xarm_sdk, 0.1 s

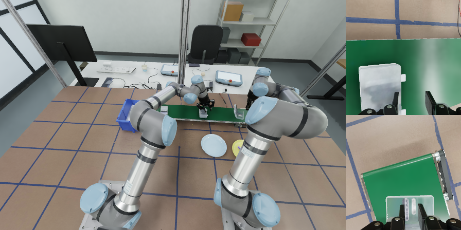R 673 -513 159, -3 -8 -100, -97 26 0, 21. L 670 -219 115, -1 -42 -91, -2 -91 42, 39. Camera -115 29 936, 66 3 -75, 6 -100 2
right.set_servo_cartesian([672.6, -513.0, 159.0, 179.7, -4.7, -105.2])
right.set_gripper_position(201)
left.set_servo_cartesian([669.6, -218.6, 115.4, 155.2, 0.3, -1.3])
left.set_gripper_position(383)

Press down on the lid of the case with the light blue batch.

right.set_servo_cartesian([672.7, -513.1, 158.9, 179.7, -4.7, -105.2])
right.set_gripper_position(203)
left.set_servo_cartesian([668.7, -220.4, 111.2, 155.2, 0.4, -1.3])
left.set_gripper_position(384)
